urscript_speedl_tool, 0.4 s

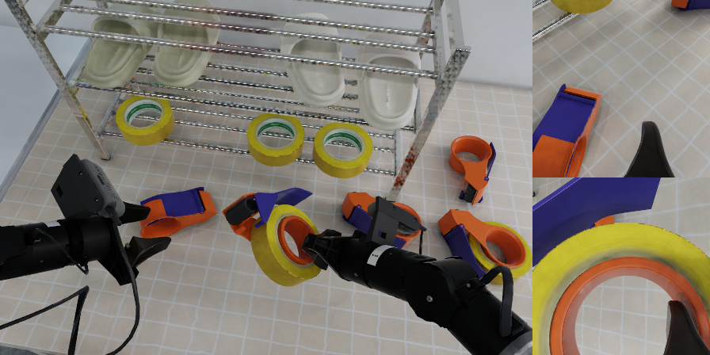R 81 588 254, -49 71 51, 79 60 -8, 30. L -166 535 262, 63 63 45, 59 -1 -81, 53. Camera 768, 0 84 55, 100 0 0

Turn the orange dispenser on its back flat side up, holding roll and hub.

speedl(in_tool([0.009, -0.052, -0.089, 0.64, -0.14, 0.42]), a=5) # right
rq_move(255) # right
speedl(in_tool([0.090, 0.127, 0.035, -0.48, 0.33, 0.21]), a=5) # left
rq_move(110) # left
